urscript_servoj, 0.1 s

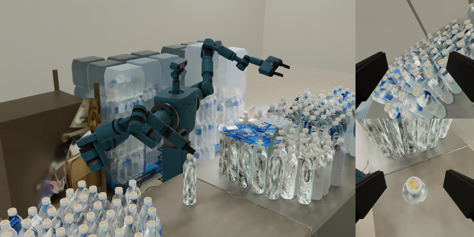R joints 62 0 145 91 -57 83 -41, 303 -569 280, 48 55 -68, 75 -66 0, 72. L joints -119 38 134 -122 -65 -23 -12, 528 571 397, 93 -34 -15, -36 -76 -54, 72. Torso joints 58. Base. Camera 877 -2016 984, -37 86 -34, 92 39 0
servoj([1.0854, -0.0044, 2.5385, 1.5799, -0.9871, 1.4553, -0.7236]) # right
rq_move(1) # right
servoj([-2.0683, 0.6692, 2.3417, -2.1254, -1.1397, -0.3954, -0.2080]) # left
rq_move(0) # left
set_torso([0.058])
set_base([0.000, 0.000, 0.0000])

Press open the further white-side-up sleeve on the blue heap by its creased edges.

servoj([1.0923, 0.0148, 2.5541, 1.5558, -0.9771, 1.4783, -0.7182]) # right
rq_move(0) # right
set_base([0.000, 0.000, 0.0006])
